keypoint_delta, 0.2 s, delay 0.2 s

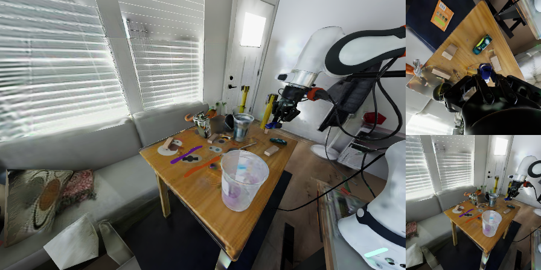R 337 264 516, -20 98 -6, 12 -4 -99, 30. Camera 371, 1 54 84, 100 -1 0

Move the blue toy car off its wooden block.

R489517431501496493483500553
